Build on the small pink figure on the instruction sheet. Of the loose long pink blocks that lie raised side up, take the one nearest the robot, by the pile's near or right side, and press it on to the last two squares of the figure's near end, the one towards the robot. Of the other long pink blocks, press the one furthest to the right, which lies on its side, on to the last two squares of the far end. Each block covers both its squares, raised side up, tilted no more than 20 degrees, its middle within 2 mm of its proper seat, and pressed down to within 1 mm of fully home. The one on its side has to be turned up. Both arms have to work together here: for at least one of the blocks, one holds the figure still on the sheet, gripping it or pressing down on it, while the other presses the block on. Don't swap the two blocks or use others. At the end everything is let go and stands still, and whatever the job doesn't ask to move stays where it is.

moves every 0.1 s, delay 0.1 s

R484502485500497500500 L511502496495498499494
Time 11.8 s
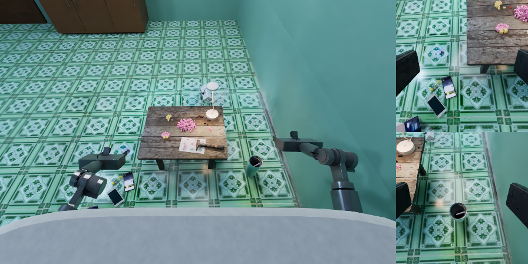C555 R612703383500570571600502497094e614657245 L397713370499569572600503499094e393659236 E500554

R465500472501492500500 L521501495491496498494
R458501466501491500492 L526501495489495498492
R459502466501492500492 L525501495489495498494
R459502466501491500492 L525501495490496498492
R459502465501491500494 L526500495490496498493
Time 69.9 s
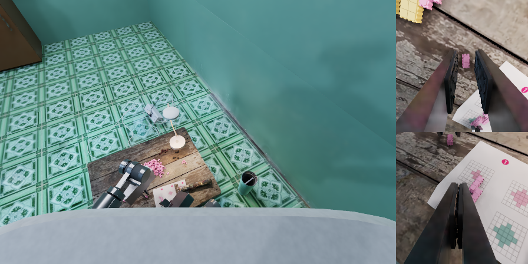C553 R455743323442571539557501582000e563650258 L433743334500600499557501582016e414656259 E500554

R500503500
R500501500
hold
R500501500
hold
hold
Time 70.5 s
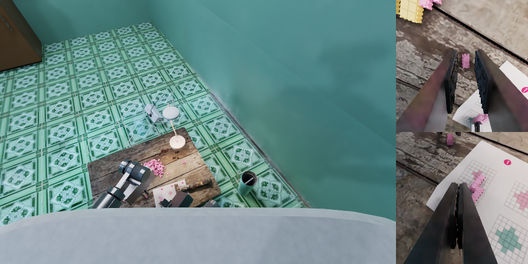C553 R454743324441571540557501582000e562649259 L433743334500600499557501582016e413656260 E500554

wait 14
L499501500
L499503501500499500500
L499504501
L499502501e486501505
L499502500e483501505
L498503500
L500503500
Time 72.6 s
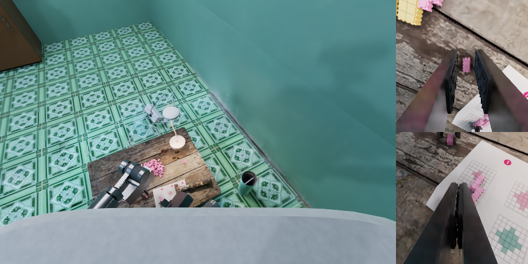C553 R454743324441571540557501582000e562649259 L433744334500600499556501583016e409656261 E500554

L500503500
L500504500e491500504
L500502500e489500505
hold
hold
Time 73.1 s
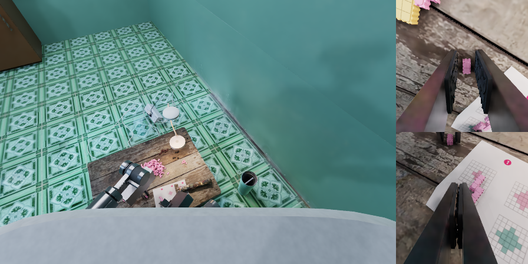C553 R454743324441571540557501582000e562649259 L433745334499600499556501583016e407656262 E500554

hold
hold
L500501501500499500484
L499501500500499500484
L500500500500500500495
L500500500500500500495
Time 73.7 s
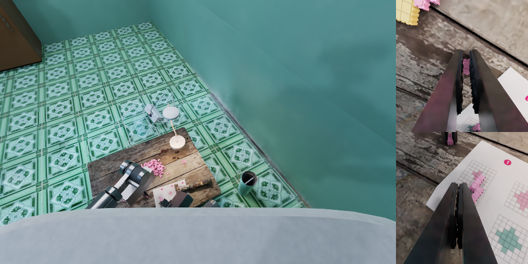C553 R454743324441571540557501582000e562649259 L433745334500600499556501583006e406656262 E500554

L500500500500500500495
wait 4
L502488499
L503474499
L505481498500508500495
L506492497500515500495
L507497496500517500495
L508498496500517500495e487499506
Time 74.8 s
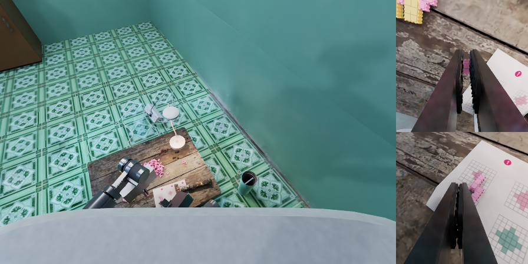C553 R454743324441571540557501582000e562649259 L436737334500600500570500572006e405656262 E500554

L504499497500510500495e490499505
L504499497500509500495
L506499497500512500495
L506499497500512500495
L503500498500506500495
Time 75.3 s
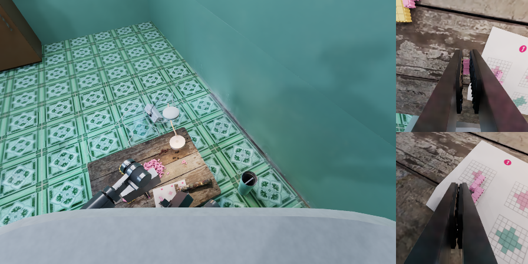C553 R454743324441571540557501582000e562649259 L438737332500600500583500556006e401656264 E500554

L503500498500505500495
L504499498500508500495
L504499498500509500495
L504500498500508500495
L503500499500505500495
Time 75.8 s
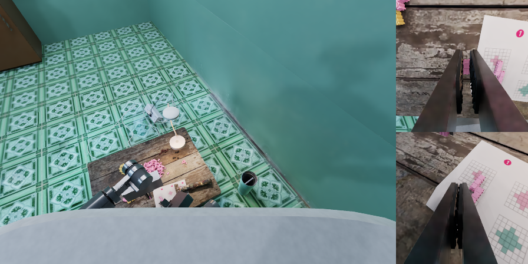C553 R454743324441571540557501582000e562649259 L441736330500600500590500543006e399656265 E500554

L502500499
L502501498500502500495
L503501498
L503501498500502500495
L503501498
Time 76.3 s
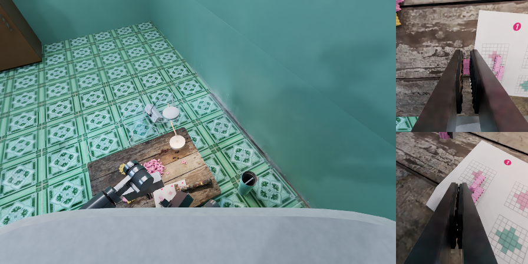C553 R454743324441571540557501582000e562649259 L442736330500600500592500539006e399656265 E500554

L503501498500502500495
L504501498
L503501498500502500495
L503501497
L503501498500502500495
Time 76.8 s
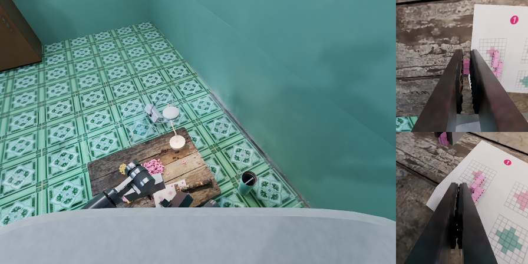C553 R454743324441571540557501582000e562649259 L443737329500600500593500536006e399656265 E500554

L502501499
hold
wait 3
L505502502
L511502504
L513502504500501500495
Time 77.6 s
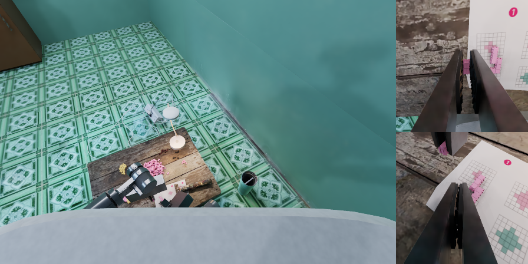C553 R454743324441571540557501582000e562649259 L446737329500600499594501535006e401656265 E500554

L511502504
L510502504
L508501504
L507502503
L507503503
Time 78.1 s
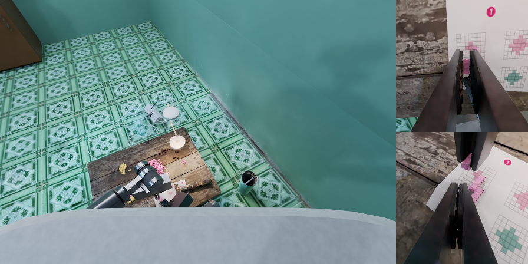C553 R454743324441571540557501582000e562649259 L451738330500600499594501534006e405655268 E500554

L507503503500501500495
L506502502
L505502502
L505502502e499498508
L505502502e498498509
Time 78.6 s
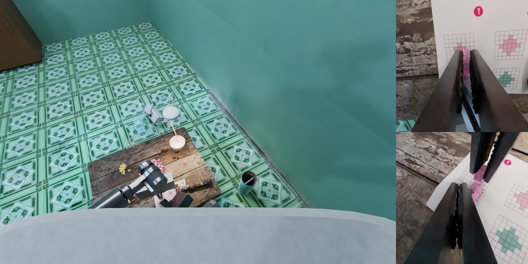C553 R454743324441571540557501582000e562649259 L455739332500600499594500533006e407654270 E500554

L504502502
L502501501
L499502500
L499503500
L498504500
